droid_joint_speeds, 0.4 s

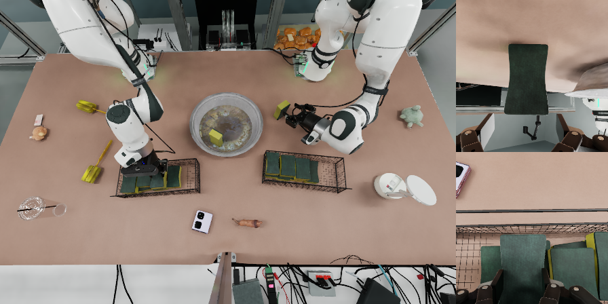R joints 27 25 -8 -117 -6 160 22, 638 -301 107, 34 2 -94, 8 -100 0, 49. L joints -19 28 12 -123 -42 88 -17, 308 320 108, -75 -56 -36, 60 -80 -1, 77. Camera 829 25 931, -34 -1 -94, 0 100 -1

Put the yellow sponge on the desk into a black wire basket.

[-0.02, 0.09, 0.00, -0.01, 0.01, 0.10, -0.02, 0.89, 0.01, 0.10, -0.08, -0.03, -0.04, 0.11, 0.06, 0.20]
